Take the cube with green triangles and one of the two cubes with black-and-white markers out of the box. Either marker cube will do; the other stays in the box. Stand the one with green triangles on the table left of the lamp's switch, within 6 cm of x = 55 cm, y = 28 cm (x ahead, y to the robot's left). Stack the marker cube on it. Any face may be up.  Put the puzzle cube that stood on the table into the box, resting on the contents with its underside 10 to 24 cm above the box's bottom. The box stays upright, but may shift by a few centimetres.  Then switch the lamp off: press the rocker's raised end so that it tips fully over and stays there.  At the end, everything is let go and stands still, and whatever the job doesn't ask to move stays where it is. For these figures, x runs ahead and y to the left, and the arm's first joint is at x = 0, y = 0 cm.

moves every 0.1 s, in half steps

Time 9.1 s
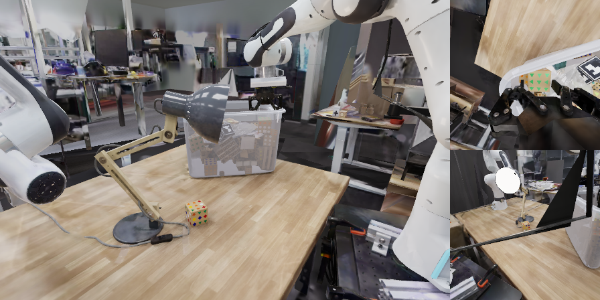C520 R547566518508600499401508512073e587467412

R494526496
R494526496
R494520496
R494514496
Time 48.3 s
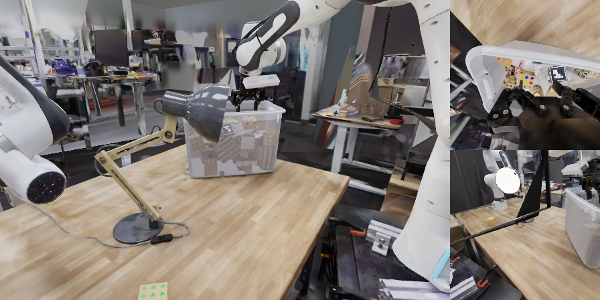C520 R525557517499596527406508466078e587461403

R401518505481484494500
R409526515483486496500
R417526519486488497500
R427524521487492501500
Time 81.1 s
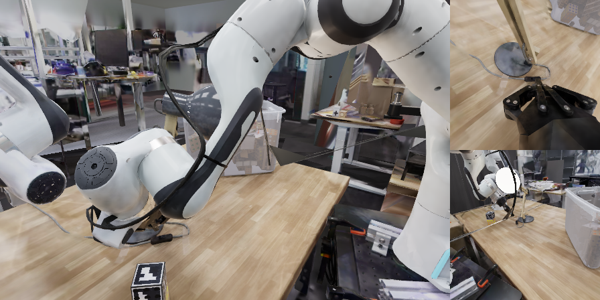C520 R456609394504578562594477524000e548486371

R490542540
R484548532
R482546520
R478542510
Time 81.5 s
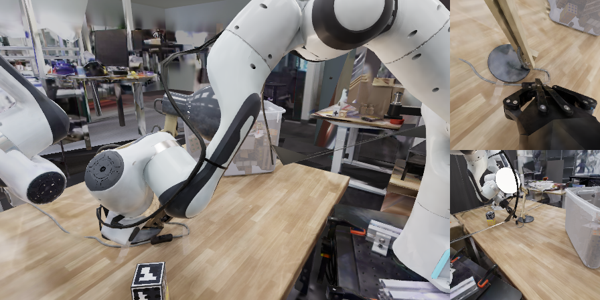C520 R458612399505578562594476522000e547487372

R477536500497496503500
R475534497497496503500
R473532495498496505500
R473532495498496505500
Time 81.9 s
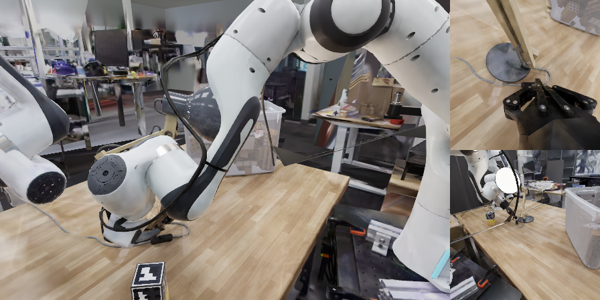C520 R458614400505578562594475523000e547488373

R473532495498498505500
R473532495
R473530495498498505500
R473530495498498505500
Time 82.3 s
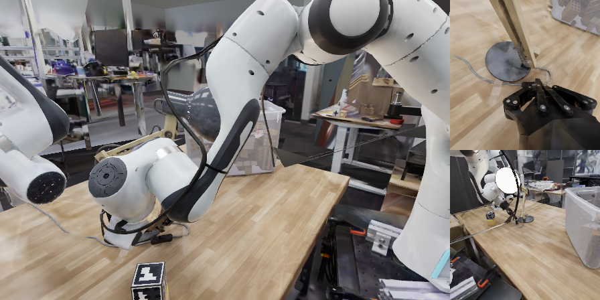C520 R458615400505578562594475524000e546489373

R473530495498498505500
R473530495498498505500
R473530495498500505500
R473530495498500505500
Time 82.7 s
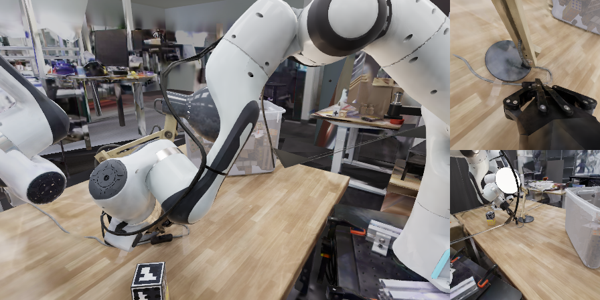C520 R458616400505578562594475524000e546489373

R473530495498500505500
R473530495498498505500
R474528495498498505500
R474524495498498507500
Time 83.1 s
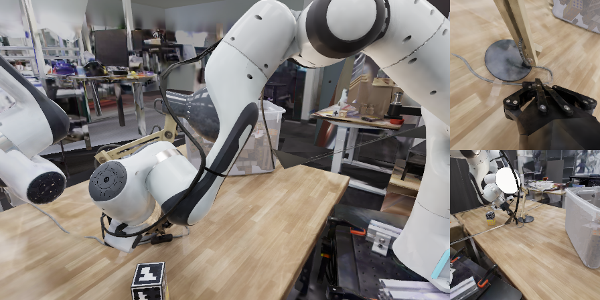C520 R458617400505578562594475524000e546490373

R473522495498498507500
R474522495498500507500
R474522495498500505500
R480520497
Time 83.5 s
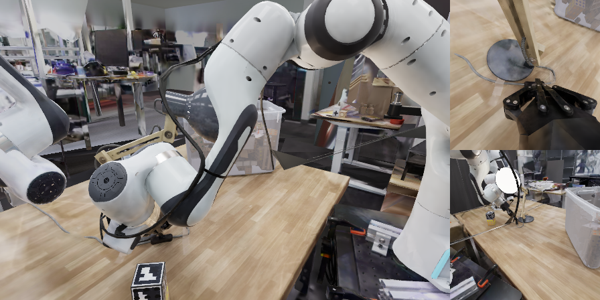C520 R456618399504579562594477524000e545491373

R484516498
R489512498
R496506500
R501504502
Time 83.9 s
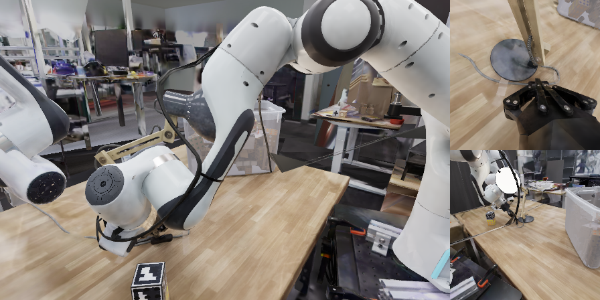C520 R454620399503579562594478525000e544493373

R504504500
R505504502
R505506502
R504508500
R504510500
R504512500
R504512500
R504512500
R504512500
R504512500
R504512500
R504512500
R504512500
R504512500
R505490492
R508466482
R511434455500500500540
R513402429500500500540
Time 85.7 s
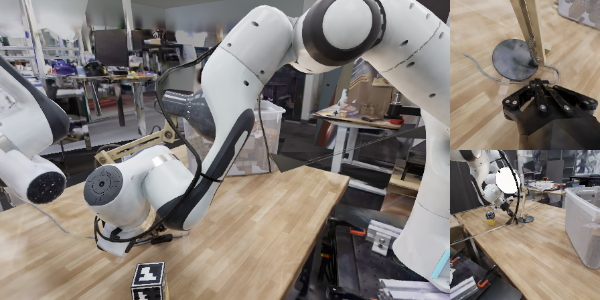C520 R453618397501579562594479525008e545492372

R519392420499502498540
R530392422500502496540
R536418450500504496540
R539446474500504494540
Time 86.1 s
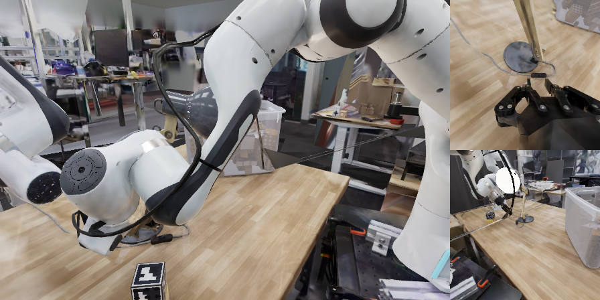C520 R451607386499579562595480526047e547486368

R540468493500504494540
R537478501500504494536
R534478500500504494526
R532476499500504494517
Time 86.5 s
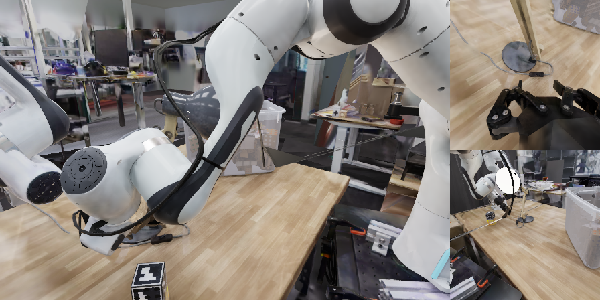C520 R453606386501578562594479525085e548485367

R525476499499504496507
R518480497
R511486496
R506496498
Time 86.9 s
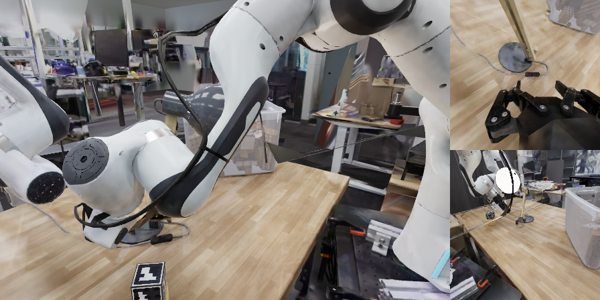C520 R456603386503579562595478524088e549482367

hold
R497506499
R496506500
R494504500
R494504500
R494504500
R493504498
R493504498
R493504498
R493504498
R494504500
R494504500
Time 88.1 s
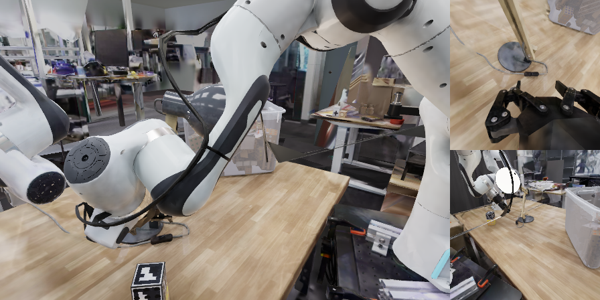C520 R457603386503579561595478524088e550482368

R494504500
R496504500
hold
hold
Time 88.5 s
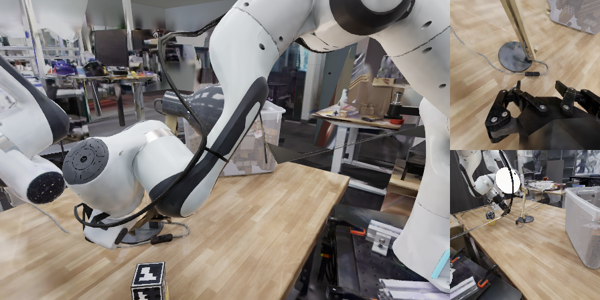C520 R456604386503579561595478524088e549482368

hold
hold
hold
hold
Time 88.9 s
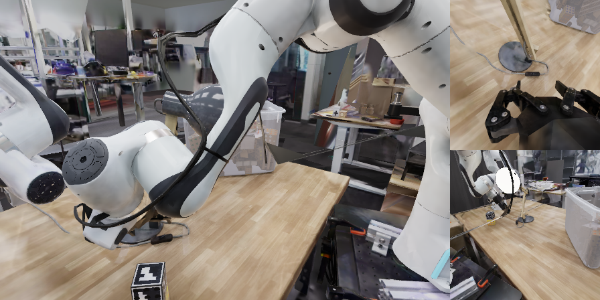C520 R456604386503579561595478524088e549482368

hold
hold
hold
hold
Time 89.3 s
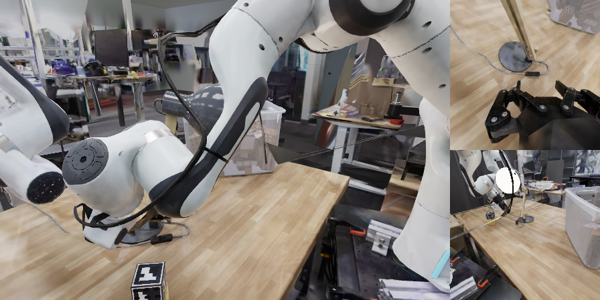C520 R456604386503579561595478524088e549482368

hold
hold
hold
hold
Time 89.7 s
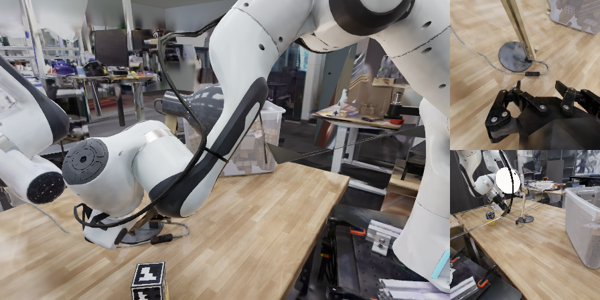C520 R456604386503579561595478524088e549482368

done
